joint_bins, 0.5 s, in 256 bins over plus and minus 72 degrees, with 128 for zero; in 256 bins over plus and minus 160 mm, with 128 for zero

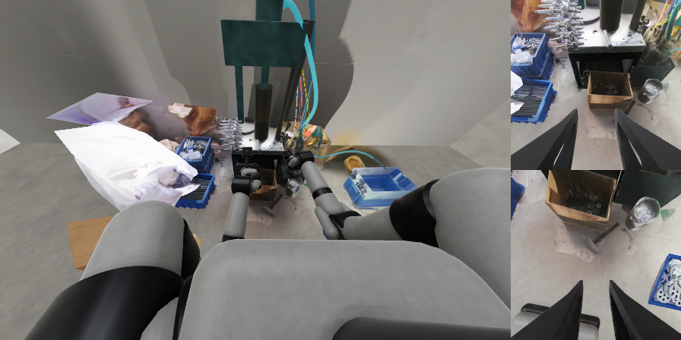R joints -11 2 -9 -88 3 70 -4, 600 -134 159, 43 9 -90, 21 -98 0, 29. L joints 22 -3 -20 -129 -10 52 12, 551 83 266, 86 0 -51, 0 -100 -1, 41. Torso joints 480. Base. Camera 64 59 756, 69 -2 -72, 0 -100 3

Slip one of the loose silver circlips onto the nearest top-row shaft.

128 128 128 128 128 128 128 85 128 128 128 128 128 128 128 120 128 146 134 128
